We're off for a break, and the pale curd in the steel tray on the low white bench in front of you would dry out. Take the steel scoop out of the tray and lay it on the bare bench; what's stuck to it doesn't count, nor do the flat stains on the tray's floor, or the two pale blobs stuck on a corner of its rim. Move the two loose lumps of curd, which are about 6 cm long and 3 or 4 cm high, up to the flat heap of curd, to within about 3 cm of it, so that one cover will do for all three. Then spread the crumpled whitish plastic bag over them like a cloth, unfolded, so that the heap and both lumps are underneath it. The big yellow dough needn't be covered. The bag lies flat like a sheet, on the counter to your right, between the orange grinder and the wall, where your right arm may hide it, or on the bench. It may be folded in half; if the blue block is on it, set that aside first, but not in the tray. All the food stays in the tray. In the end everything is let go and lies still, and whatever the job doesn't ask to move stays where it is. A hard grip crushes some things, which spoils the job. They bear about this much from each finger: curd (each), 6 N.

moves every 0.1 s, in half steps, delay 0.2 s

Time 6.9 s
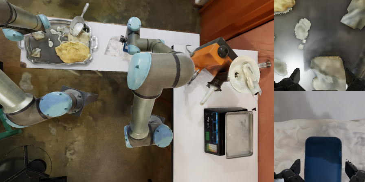C579 R530748352500600500403500523088 L365760368506600502407507464088

R501498502500500500468 L523502510503498496500
R501498502500500500482 L529498512504496491500
R501498502500500500483 L532496515505494488500
R501498502500500500483 L524496512503494492500
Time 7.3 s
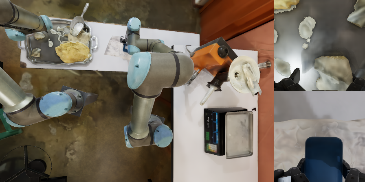C579 R530749352500600500403500523071 L367760369508600503407508464088

L524496512503496492500
L526494511503500489500
L532492515506502486500
L523494513506500490500
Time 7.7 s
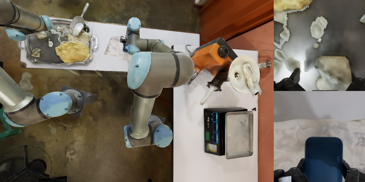C579 R530749352500600500403500523071 L372760371513599505409514461088

R501488502 L522494511506502490500
R501476502 L523494510503502489500
R501466502 L531494511504506487500
R500472500 L523496510503504489500
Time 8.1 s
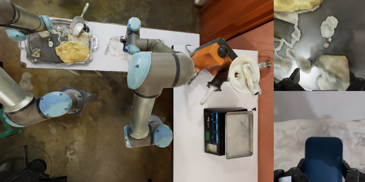C579 R530748352500600500403500523071 L377758373521597508410522463088

R500472500 L523496510506506490500
R499472498 L525494509505508488500
R499466498 L531492511504510487500
R499474498 L525494509503510489500
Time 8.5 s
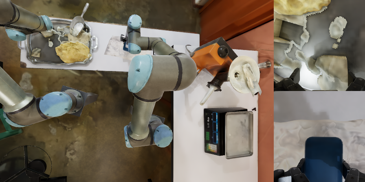C579 R530741352500600500403500523071 L382757375529595511411531467088

R499474498 L525496509503510494500
R499472498 L527498508503514496500
R499466498 L531498508500516496500
R499472498 L526498507500514496500
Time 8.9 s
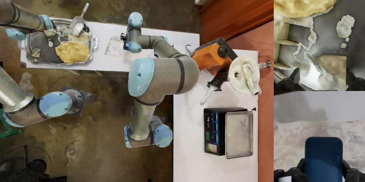C579 R530736352500600500403500523071 L387757376535593510410536474088

R500486500 L514496506501506497500
R500496500 L506494503
L498486501
L497480499
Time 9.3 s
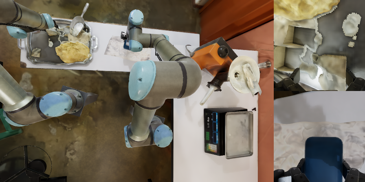C579 R530733352500600500403500523071 L390756377537593508410538479088

L496474500
L494478501
L495478503
L496480502
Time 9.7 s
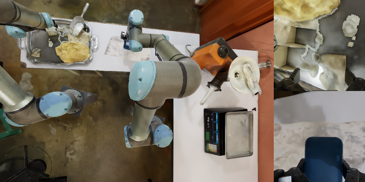C579 R530733352500600500403500523071 L390754377537593508410538479088

L496480502
L496484502
L496486500
L496486502
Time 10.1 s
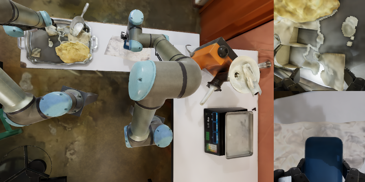C579 R530733352500600500403500523071 L389751377537593508410538479088

L496486502
L496488502
L496488502
L498488501
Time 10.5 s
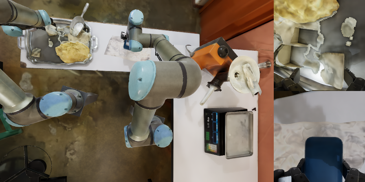C579 R530733352500600500403500523071 L389749377537593508410538479088

L498490501
L498490501
L498492501
L498490501
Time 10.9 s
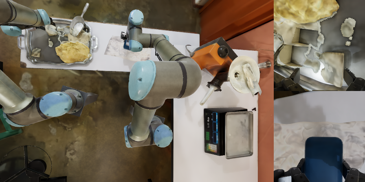C579 R530733352500600500403500523071 L388748377537593508410538479088

L498490501
L496490502
L496490502
L496492502
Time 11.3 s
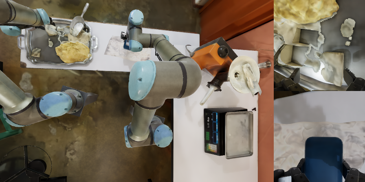C579 R530733352500600500403500523071 L388747377537593508410538479088

L497490504
L496490502
L499490503
L499494503
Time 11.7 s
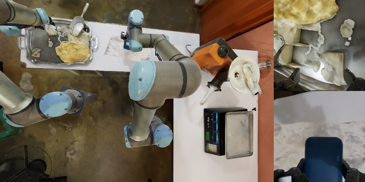C579 R530733352500600500403500523071 L388746377537593508410538479088

L499496503
hold
hold
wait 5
R505500504500504500490
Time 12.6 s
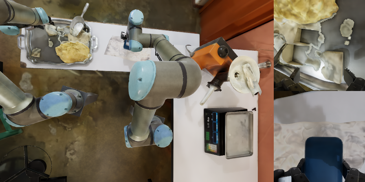C579 R530733352500600500403500523071 L388745377537593508410538479088

R520502517500514500490
R542506537500530500490
R566512553500544500490
R587514567500558500490
R606518573500566500490
R619518578500574500490
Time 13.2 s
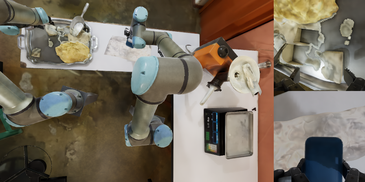C579 R538734359500600500409500542071 L388745377537593508410538479088

R630522576500578500490
R636522571500580500490
R639522563498578501490
R633522552498572501490
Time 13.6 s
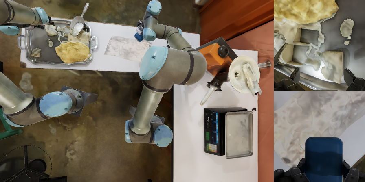C579 R559738373500600500437500578071 L388745377537593508410538479088

R622520544500564500490
R603518534500554500490
R580512524500542500490
R551508512498528501490
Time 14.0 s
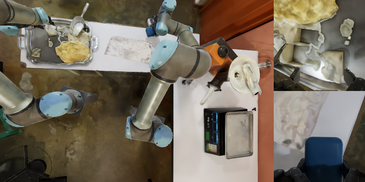C579 R582741382500600500476500597071 L388745377537593508410538479088

R522504504500512500490
R507502501
hold
hold
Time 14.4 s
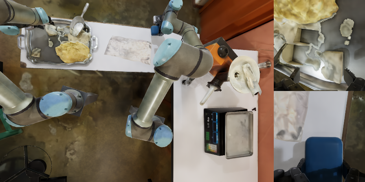C579 R591743385500600500492500600071 L388745377537593508410538479088

hold
L497500495498498501500
L488504486495490503500
L476506472492476506500
L463512454489462508500
L453512441485452510500
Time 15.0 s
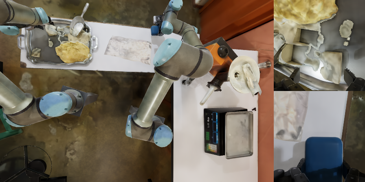C579 R591743385500600500492500600071 L386745376535593508410536475088

L447512428481444512500
L442510420482436514500
L439508414483430515500
L439508410485428515500
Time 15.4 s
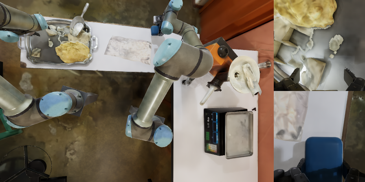C579 R591743385500600500492500600071 L377747364525596509422525442088

L441504409485428515500
L446502409490430514500
L451500415491434514500
L459498422493440513500
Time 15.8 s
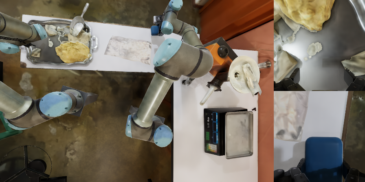C579 R591743385500600500492500600071 L366748348512599508454513412088

L466498434494450510500
L475496448497462508500
L483498468498478505500
L493498483499490503500
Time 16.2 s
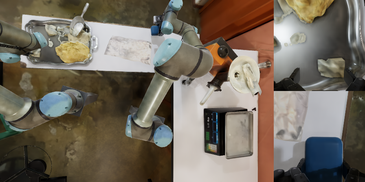C579 R591743385500600500492500600071 L360748337503600507482507402088

L497500495
L501502497
hold
hold
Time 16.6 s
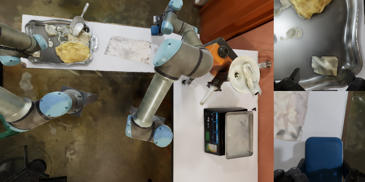C579 R591743385500600500492500600071 L359747334501600507488507401088

R500508500 L502514499
R500514500 L500526500
R500522500 L500536500
R500522500 L499534503
R500522500 L501536502
R501518502 L501532502
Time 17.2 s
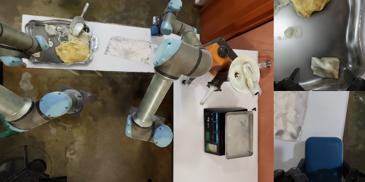C579 R591746384500600500492500600071 L359752334501600507489507401088

R501524502 L501526502
R501528502 L501518502
R501532502 L501514502
R499528503 L502512499
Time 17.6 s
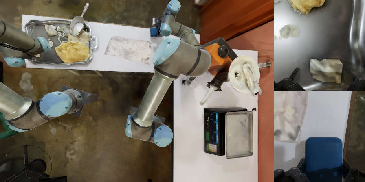C579 R591750384500600500492500600071 L358757334501600507489507401088

R500524504 L502512504
R500522504 L503512505
R500516504 L503514514
R501512502 L504514521
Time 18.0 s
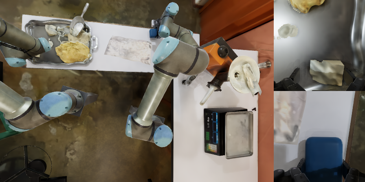C579 R591754384500600500492500600071 L359758335501600507489507401088

R499506503 L507510521502516499500
R501506502 L509506518502532499500
R500506500 L513502516504546498500
L514500518504546498500
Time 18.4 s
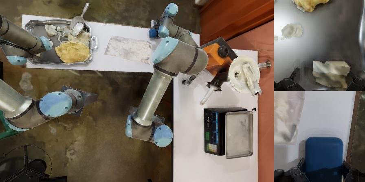C579 R591756384500600500492500600071 L359760338501600508480508402088

R498504501500500500514 L519500519505546497500
L521498523507546496500
R500504500500500500517 L523498526509544495500
R500500500500500500509 L523498526506540495500
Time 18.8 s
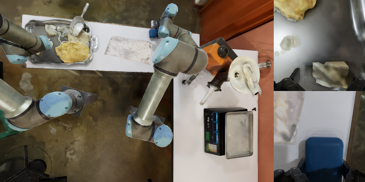C579 R591757384500600500492500600079 L362760342505599510454511412088

L519500519504528495500
R498488501 L520500517503524496500
R500476500 L519500515504522495500
R501464502 L522500516504526495500
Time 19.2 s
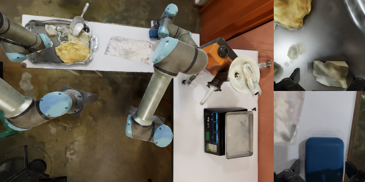C579 R591757384500600500492500600087 L365759346510599512438515423088

R500466500 L519500515504522495500
R500466500 L523500513504522495500
R500466500 L525498518503522494500
R500464500 L530498518505524493500
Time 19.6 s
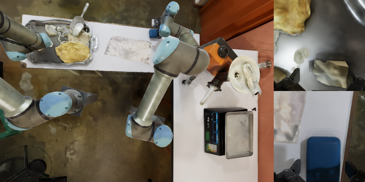C579 R591751384500600500492500600087 L369758349514598513428519434088

R500468500 L527498517503520494500
R500468500 L528498515505518493500
R498466501 L528500515503518494500
R500464500 L531498516505520493500
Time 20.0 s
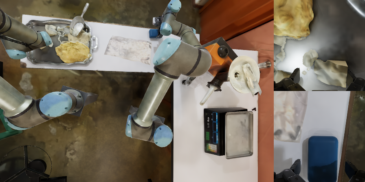C579 R591746385500600500492500600087 L373758351519597514421524443088

R500466500 L532498515503520494500
R500466500 L532498513503518492500
R500466500 L532500513503516492500
R500464500 L532498515504516491500
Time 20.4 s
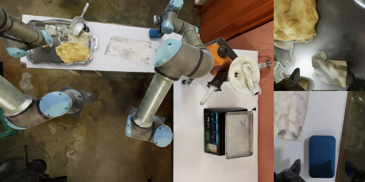C579 R591740385500600500492500600087 L379757354525596514416529455088

R498466501 L533498512504516491500
R498466501 L533498512503516492500
R500466500 L534500509503514492500
R500464500 L535500511503514492500
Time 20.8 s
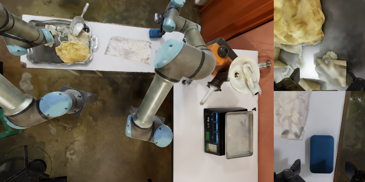C579 R591735385500600500492500600087 L383756357531594514414534463088

R498464501 L534500509503514492500
R498476501 L534500509501514493500
R498488501 L535500507500514496500
R499496503 L535500507500514496500
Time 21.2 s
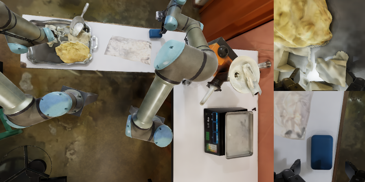C579 R591730384500600500492500600087 L389756359536592512412538471088

R499496503 L532500506501514497500
R501496502 L521500505501510497500
L510498502
L503496501
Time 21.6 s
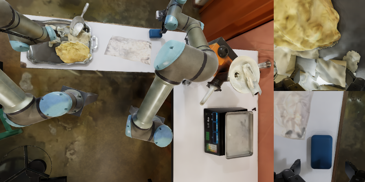C579 R591729385500600500492500600087 L395756360539591509411540478088

L500488500
L498480501
L497478499
L496480497
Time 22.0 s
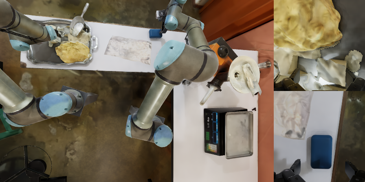C579 R591729385500600500492500600087 L395755360540591509411541480088

L496482497
L496482497
L496486497
L498488496
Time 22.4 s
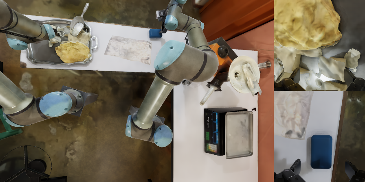C579 R591729385500600500492500600087 L394751360540591509411541480088

L498488496
L499488498
L497490499
L499492498
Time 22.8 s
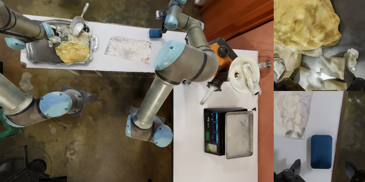C579 R591729385500600500492500600087 L394749360540591509411541480088

L497492499
L499492498
L499494498
L499494498
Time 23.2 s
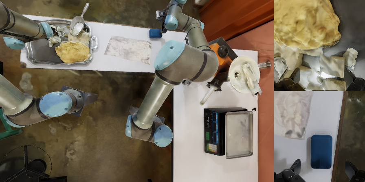C579 R591729385500600500492500600087 L394747360540591509411541480088

L499494498
L499492498
L499494498
L499494498
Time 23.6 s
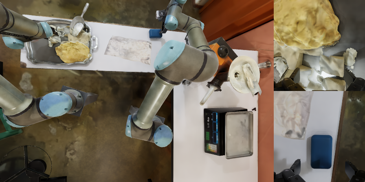C579 R591729385500600500492500600087 L393747360540591509411541480088

L499494498
L499494498
L499494498
L499494498
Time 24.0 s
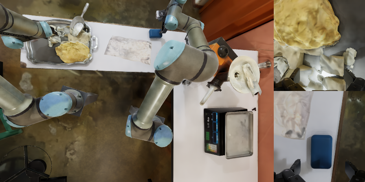C579 R591729385500600500492500600087 L393745360540591509411541480088

L499496498
hold
hold
hold
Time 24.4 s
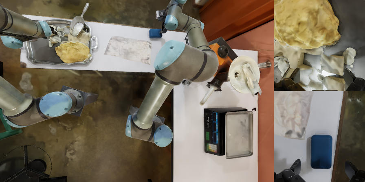C579 R591729385500600500492500600087 L393745359540591509411541480088

hold
L508498516499506503500
L532496558499520512500
L572488616500540525500
L619476663501558536500
L663460683503568541500
L697444679506572542500
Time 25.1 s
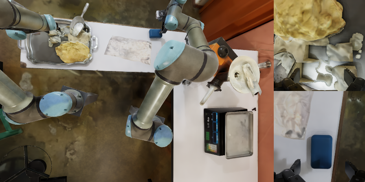C579 R591729385500600500492500600087 L401743372532595503406532494088

L709434655508566541500
L690436617509556534500
L632456571507536521500
L562482528503518510500
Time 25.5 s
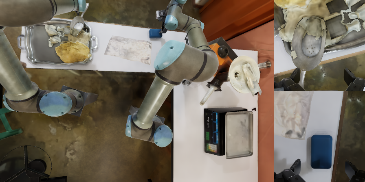C579 R591729385500600500492500600087 L439731405504600499408504539088

L517498507
hold
hold
hold
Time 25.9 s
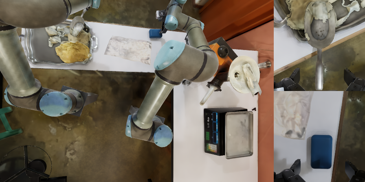C579 R591729385500600500492500600087 L446729408500600500411500546088

L503514501500500500484
L503526501500500500484
L503534501500500500484
L504534498500500500483
